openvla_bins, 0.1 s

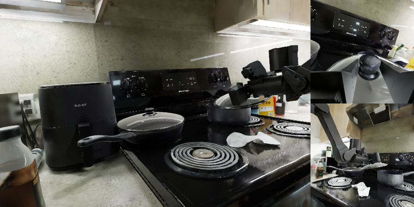R 318 -53 641, -25 -1 97, 90 -37 23, 35. Camera 219, -7 -99 -13

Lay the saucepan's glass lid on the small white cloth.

129 135 116 123 128 138 0
